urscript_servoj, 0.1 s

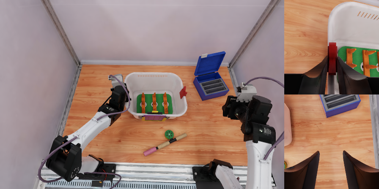R joints -14 53 63 -46 -9 -7, 267 -345 261, 81 -3 -58, -4 -100 0, 44. L joints -27 80 52 1 -22 -24, 394 168 180, 90 -2 -43, 7 -98 21, 16. Camera -89 48 970, 51 3 -86, 3 -100 -1
servoj([-0.2434, 0.9205, 1.1007, -0.8005, -0.1654, -0.1141]) # right
rq_move(123) # right
servoj([-0.4673, 1.3887, 0.9057, 0.0107, -0.3922, -0.4261]) # left
rq_move(206) # left

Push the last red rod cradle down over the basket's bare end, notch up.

rq_move(124) # right
servoj([-0.4680, 1.4128, 0.9392, -0.0658, -0.3939, -0.4443]) # left
rq_move(255) # left
